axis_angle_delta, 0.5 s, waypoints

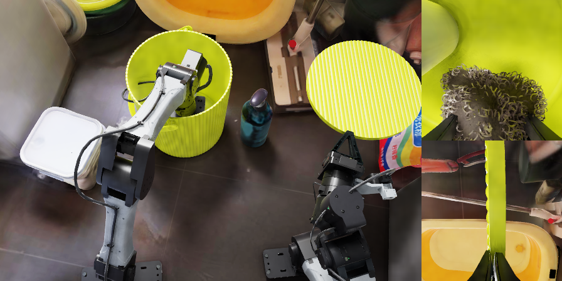R 198 -296 321, 90 -44 2, 1 -2 -100, 5. L 400 33 80, 10 -4 -99, -17 -98 2, 46. Camera -102 19 1032, 41 -4 -91, -10 -100 0

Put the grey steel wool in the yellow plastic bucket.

right position: 0.0 0.0 0.0; gripper: 0.0
left position: -1.1 0.5 -1.9; rotation: 0.49 0.86 -0.16 3.3; gripper: 0.3
